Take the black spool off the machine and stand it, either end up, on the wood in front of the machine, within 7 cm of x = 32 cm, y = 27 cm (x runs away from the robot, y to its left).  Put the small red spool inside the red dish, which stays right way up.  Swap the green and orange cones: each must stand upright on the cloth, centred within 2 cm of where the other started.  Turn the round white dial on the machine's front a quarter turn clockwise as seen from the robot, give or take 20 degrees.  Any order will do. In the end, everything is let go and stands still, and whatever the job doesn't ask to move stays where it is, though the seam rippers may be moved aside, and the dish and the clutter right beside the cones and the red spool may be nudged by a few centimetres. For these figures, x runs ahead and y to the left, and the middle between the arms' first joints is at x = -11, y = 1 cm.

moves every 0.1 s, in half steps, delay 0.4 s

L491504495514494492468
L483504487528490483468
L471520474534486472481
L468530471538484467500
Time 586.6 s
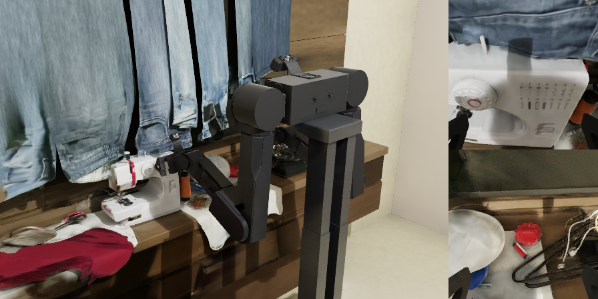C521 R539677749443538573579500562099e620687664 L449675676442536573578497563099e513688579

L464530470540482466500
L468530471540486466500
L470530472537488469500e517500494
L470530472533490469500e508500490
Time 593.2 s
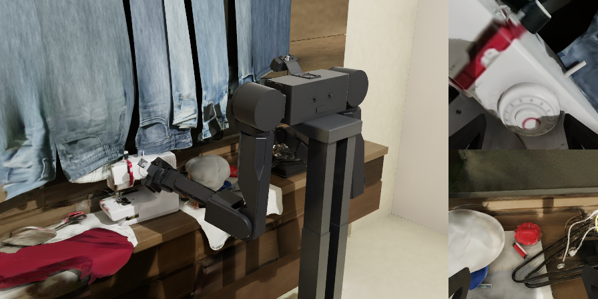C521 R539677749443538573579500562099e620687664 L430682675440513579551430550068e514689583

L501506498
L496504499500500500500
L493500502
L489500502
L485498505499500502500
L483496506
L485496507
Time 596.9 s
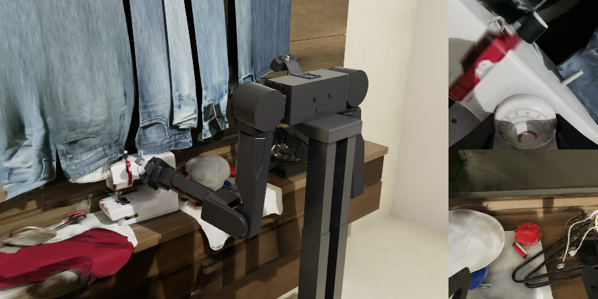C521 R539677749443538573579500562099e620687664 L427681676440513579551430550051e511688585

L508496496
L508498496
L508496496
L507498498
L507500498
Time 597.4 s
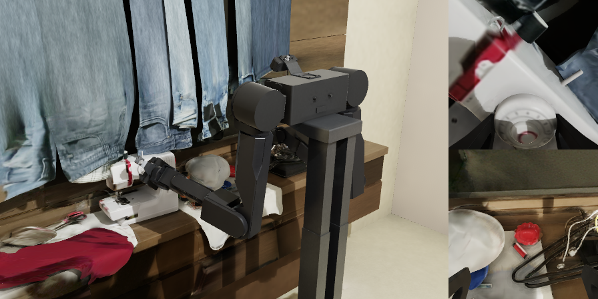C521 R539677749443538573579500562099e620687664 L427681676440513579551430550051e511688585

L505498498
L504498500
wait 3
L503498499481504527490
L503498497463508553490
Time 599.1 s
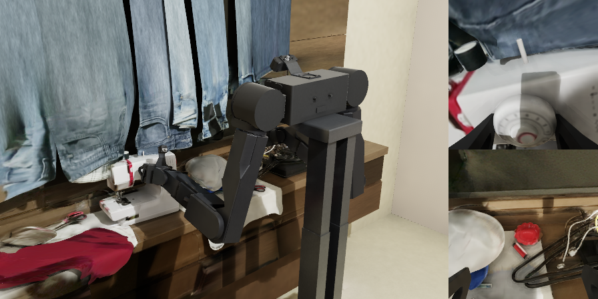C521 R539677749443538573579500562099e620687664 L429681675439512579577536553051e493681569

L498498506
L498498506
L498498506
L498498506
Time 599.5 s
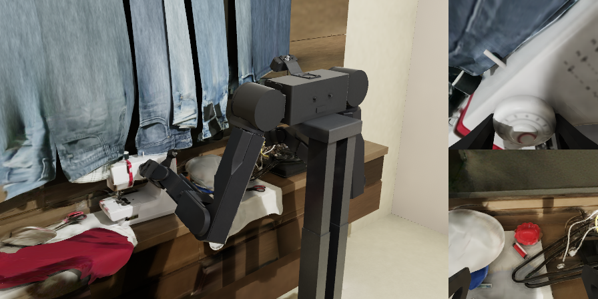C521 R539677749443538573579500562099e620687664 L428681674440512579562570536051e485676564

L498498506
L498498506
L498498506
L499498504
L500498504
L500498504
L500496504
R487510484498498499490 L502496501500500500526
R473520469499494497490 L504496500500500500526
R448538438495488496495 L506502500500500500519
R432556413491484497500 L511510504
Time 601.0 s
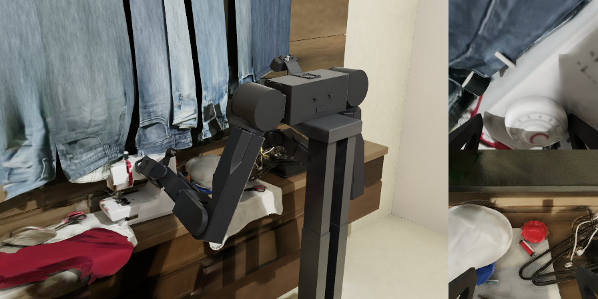C521 R533679742441538571576498565089e618688662 L427679674439511579560571536074e484675563

R392574405485484490500e448504498 L554542469504510472500
R390572412485486488500e441502516 L567556480509516459500
R380568421488482485500 L580572485506520449500
R375560430488486487500 L588584486501522441500
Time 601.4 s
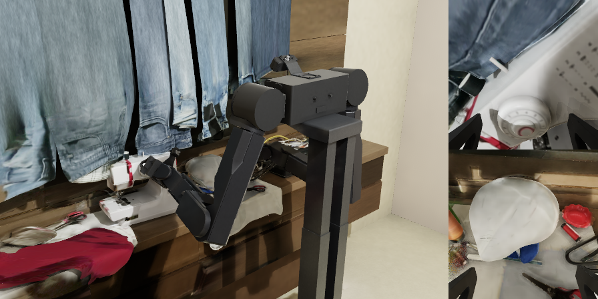C521 R519690726435544562568498573089e613689654 L432679673442512581563569535075e486675561

R378564455488488487500 L584584486497518444500
R389572484490490488500e407486566 L580586487492514446500
R416564518493496489500e428482584 L569582487489510455460
R438558528500494487500 L561572486487508465460
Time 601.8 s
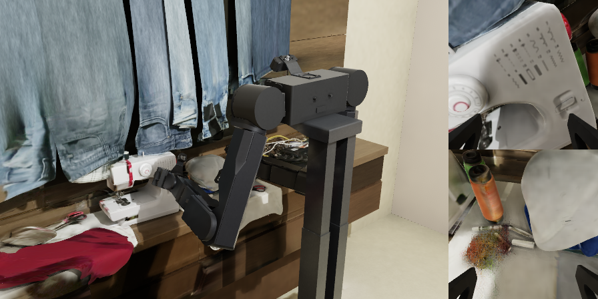C521 R500704710434554552561499579089e602690654 L446687672459521589585545529075e490675555

R469550527498498489500 L540554485490504475464
R481542512495500492500 L525542484493502485485
R490520505e488492527 L514534484493498491500
R493508497e494494521 L510530485494498493500
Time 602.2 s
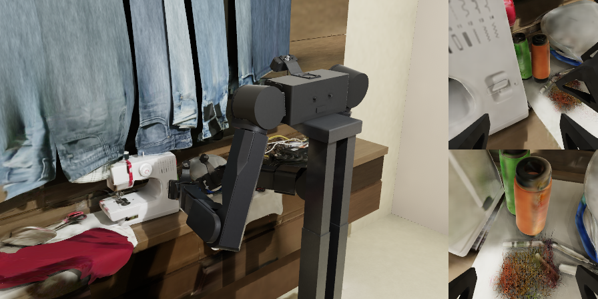C521 R475714706434561545557501582089e582687663 L463699673483533593598509515051e493676554

R490494498504494500500 L510524485495498496500
R504502508 L508524484495498496500
R506504507 L510522485495498496500
R506504507 L508524484495498496500
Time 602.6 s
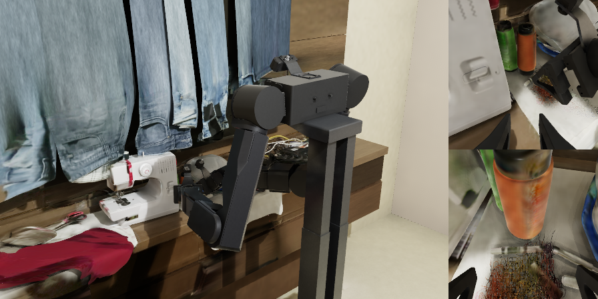C521 R473721709438565543558501582089e578685669 L466703673488535593599502512024e494676554

R501502503 L507518488
L501510492
hold
hold
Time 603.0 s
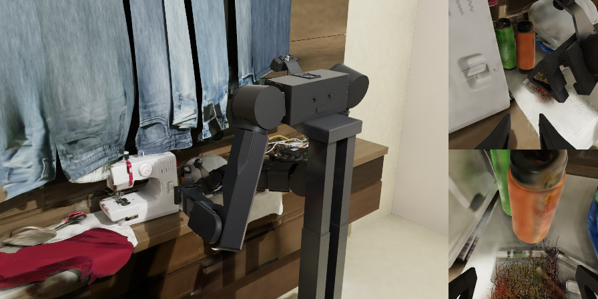C521 R472720709437565543556500583089e577685670 L467703672488536593599501512024e494676554

hold
hold
hold
hold
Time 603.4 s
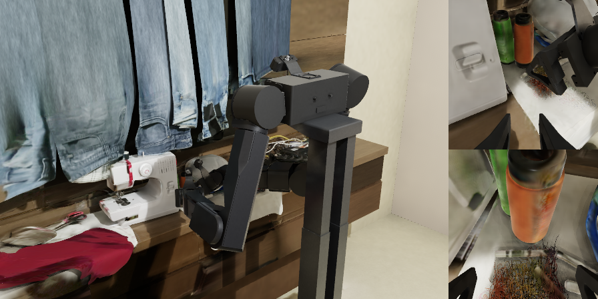C521 R472720709437565543556500583089e578685670 L468706671489537592599500512024e495676553

R486514508
R473528516500502500500
R469534514
R467532503e458478527
R470524493e466482524
R479518494
R489520494
R491522490
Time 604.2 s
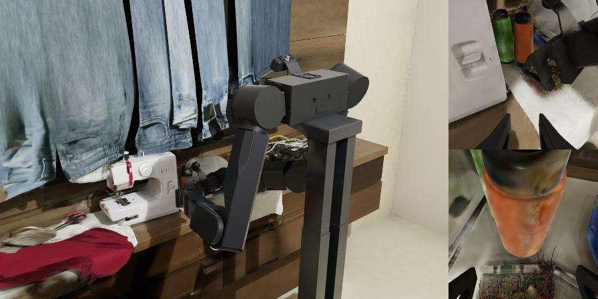C521 R470725713437564545556497583089e574683674 L468706671489538592599500512024e495676553

R490512488e486492508
R489504483e490494505
R496506482
R500506489
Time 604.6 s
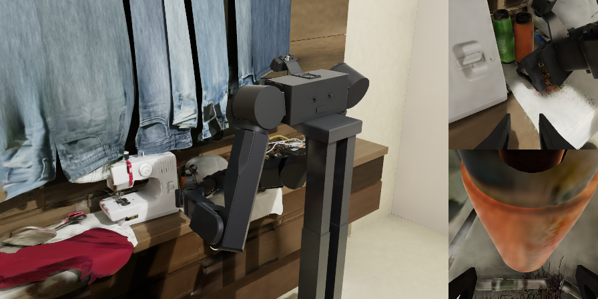C521 R466729715437563545557498582089e569680678 L468706671488538592599500513024e495676553

R499504491
R498502495
R500502496
R500502496
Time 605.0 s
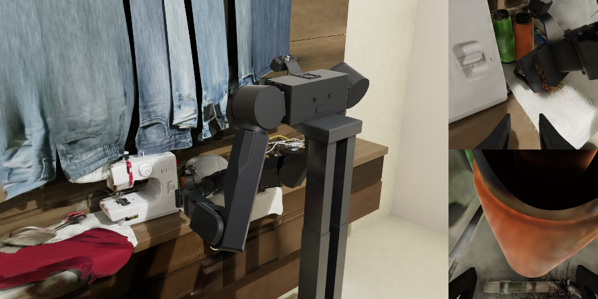C521 R465729714437564545557499582089e568679680 L468706671488538592599500513024e495676553

R500502496
R500502496
R500502496
hold
R500502496
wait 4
R501502498500500500471
R501502498500500500471
R501502498498500499484
R507504505
R506504507
R505502504
R503502503
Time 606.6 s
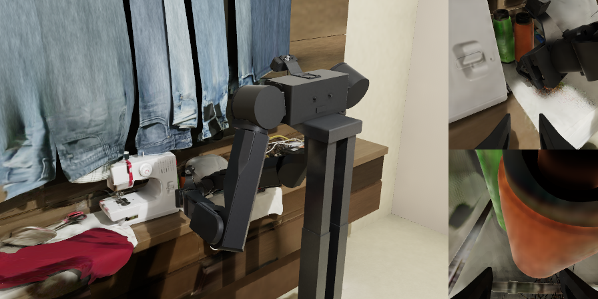C521 R464729713436563544557500582059e567679679 L468706671488538592599500513024e495676553

R510484497
R518466492
R533460485503488503500
R537450486506474507500
R551454489508458507500e598506564
R556460482505446508500e604494581
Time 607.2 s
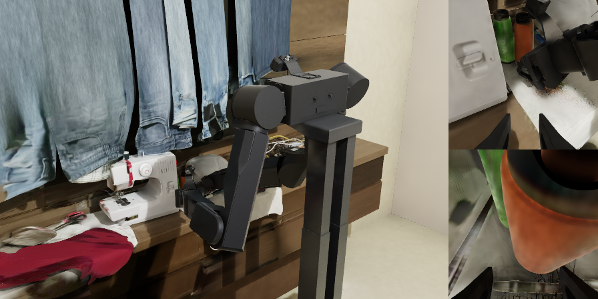C521 R464729713438565543557500582059e567679679 L468706671488538592599500513024e495676553

R562466482509442505500
R559472479506448507500
R536480477504462506500
R523492485502476505500
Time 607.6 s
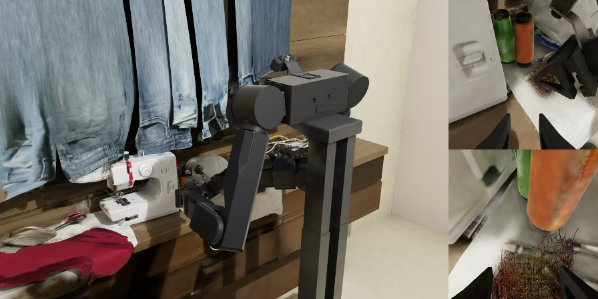C521 R473726706432567530542502591059e582683682 L468706671488538592599500513024e495676553

R504500489502486505500
R501510498503494503500
R499516502
R500522504
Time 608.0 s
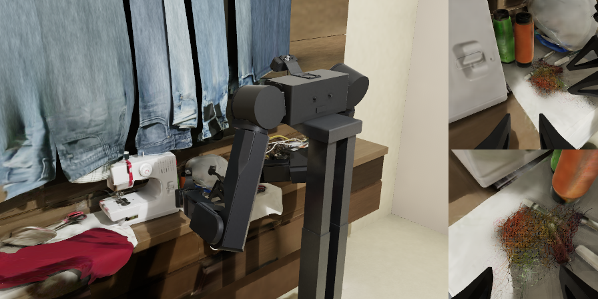C521 R486726701425566504506500600059e598680695 L468706671488538592599500513024e495676553

R499510504
R496498500
R494492500
R492492499
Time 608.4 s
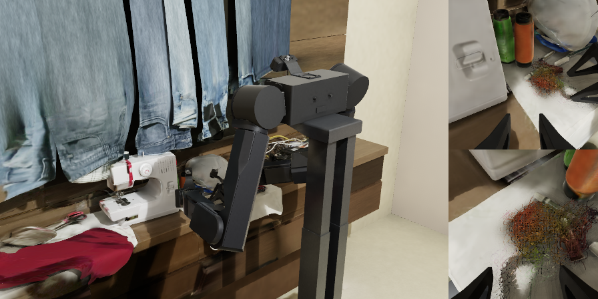C521 R487728699424565501502501600059e599679696 L468706671488538592599500513024e495676553

R492492499
R494492500
R494492500
R494494498
R496494499
R497496497
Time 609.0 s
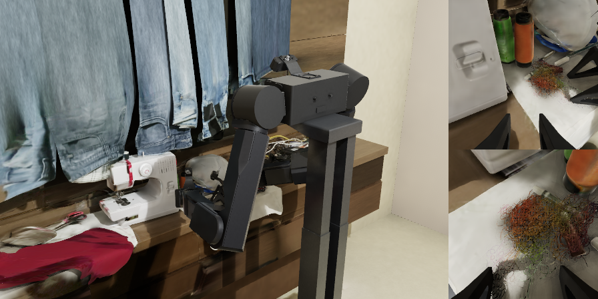C521 R488730700424565501502500600059e599679696 L468706671488538592599500513024e495676553

R497496497
R497496497
R498496499
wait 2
R492476504500500500522
R487452506500502500522
R464444521501524503512
R448446532500546504500
R435466519497554503500
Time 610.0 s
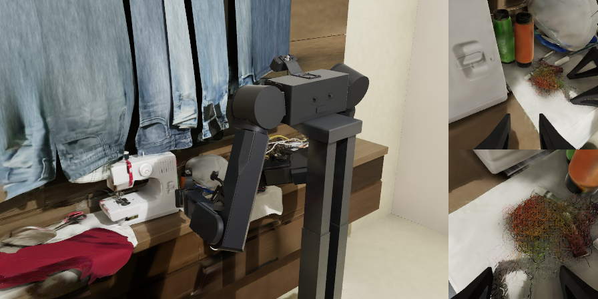C521 R488730699424566501501500600064e599680696 L468706671488538592599500513024e495676553

R434480505493556502500
R449506506490556498500
R462524516491554495500
R475524516494540493500
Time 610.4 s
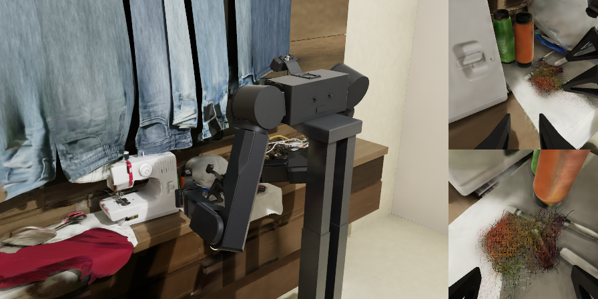C521 R485725705428568516518496598081e596680694 L468706671488538592599500513024e495676553

R479518509493526495500
R492504516496514499500e473490505
R498502512498506499500e491494512
R502502507
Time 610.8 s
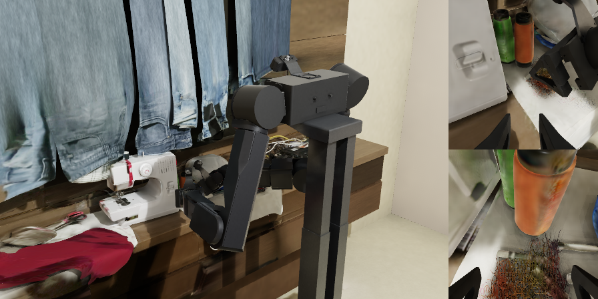C521 R473722707440568542556499583081e578683679 L468706671488538592599500513024e495676553

R508508507
R508508507
R510508508
R508508507
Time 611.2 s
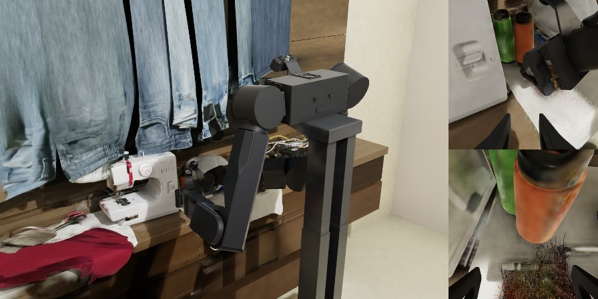C521 R470722708444569545563500578081e572681677 L468706671488538592599500513024e495676553

R506506507
R504504506
R503502503
hold
hold
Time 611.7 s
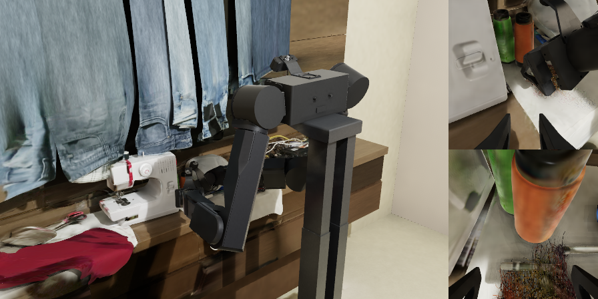C521 R470723708444569545563500578081e572681678 L468706671488538592599500513024e495676553

hold
R495514509500504500500
R490530515500510500500
R490534511499508497500
R481520493496504499500
R481514487
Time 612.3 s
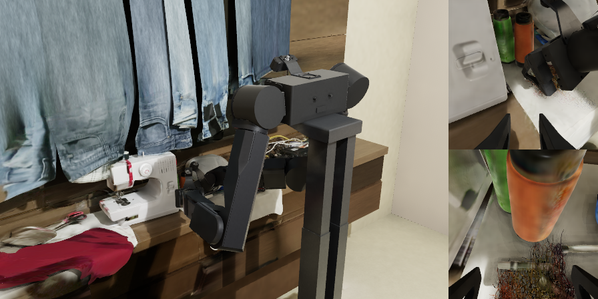C521 R470724708444569546563499577081e571681678 L468706671488538592599500513024e495676553

R488522487e483490506
R494518487e488492508
R499516487500496496500
R500512487
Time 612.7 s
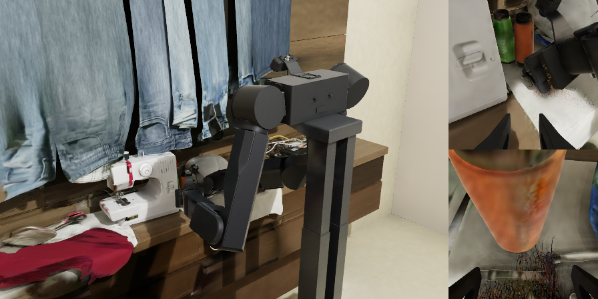C521 R470728713447568550567497574081e569680678 L468706671488538592599500513024e495676553

R502512488
R502512488
R502512488
R502512488
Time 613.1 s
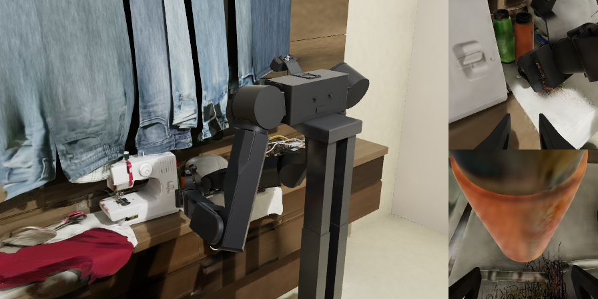C521 R468728713446568550568500573081e566678680 L468706671488538592599500513024e495676553

R502510488
R504510489
R503510491
R503510493
R503508493
R504508495
R506508496
R506508496
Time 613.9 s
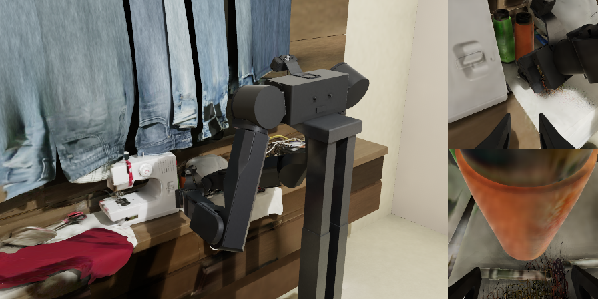C521 R468729713446568550568499574081e566678680 L468706671488538592599500513024e495676553

R504508495
R504508495
R506508496
R506508496
R504508495
R504508495
R506508496
R505500498
R504500495
R500498494
R500496496
R499494497
R497492501
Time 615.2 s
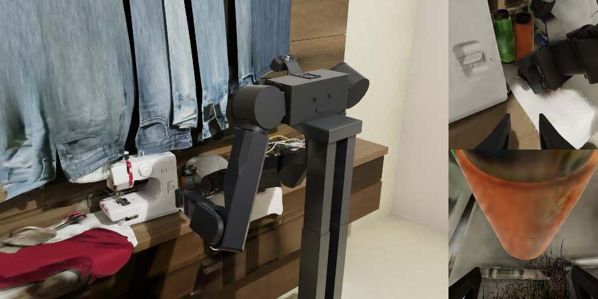C521 R468729713447569549567499574081e566678680 L468706671488538592599500513024e495676553

R494486504
R492486504
R494490504
R494490504
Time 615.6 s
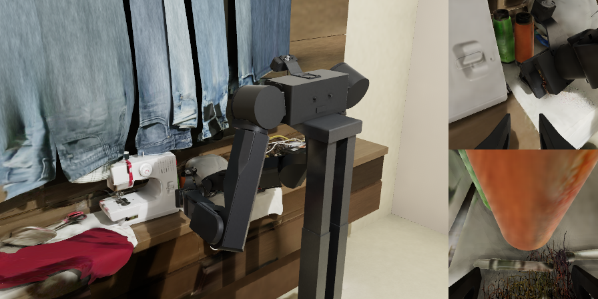C521 R469730711447570548567500574081e567678679 L468706671488538592599500513024e495676553

R496490505
R494490504
R496492505
R499496504
hold
R499498502502500501518
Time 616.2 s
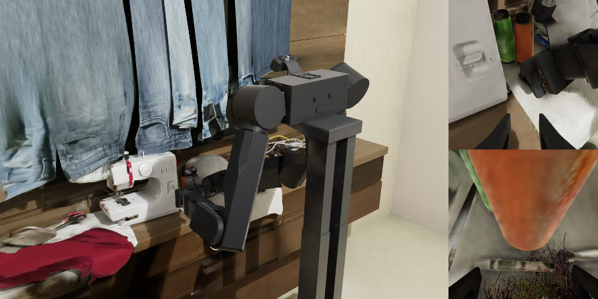C521 R468730711447570548567500574081e567679679 L468706671488538592599500513024e495676553

R499500502502500501518
R500500500500500500510
hold
hold
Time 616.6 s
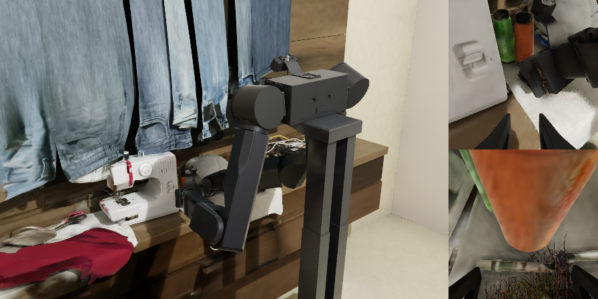C521 R468730711447569548567500574085e567679679 L468706671488538592599500513024e495676553

hold
R497500503
R492498504502500501500
R492500504504500501500
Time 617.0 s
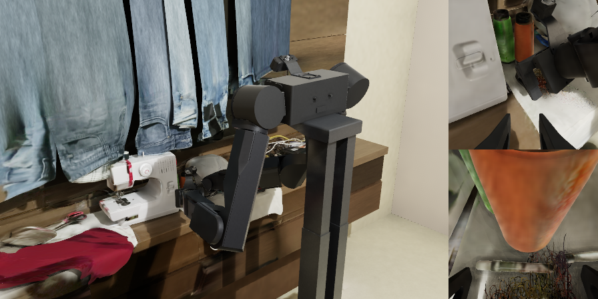C521 R468730711447569549567500574098e567678679 L468706671488538592599500513024e495676553

R490502505
R489504502502500501500
R485504499
R488504493
R491502495
R494500498
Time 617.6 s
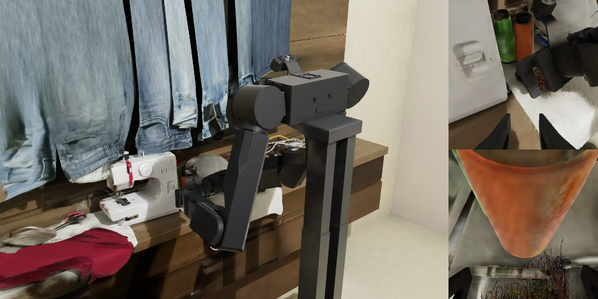C521 R468729713446567551567498574098e566678680 L468706671488538592599500513024e495676553

R494500498
R495500496
R494500498
R495500496
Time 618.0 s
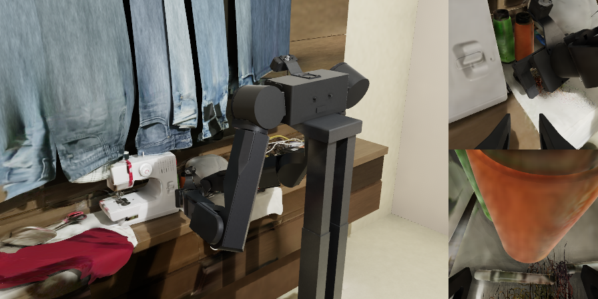C521 R467730713446567551567498574098e565678680 L468706671488538592599500513024e495676553

R497500497
hold
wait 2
R501504498499500502489
R501506498499500502489
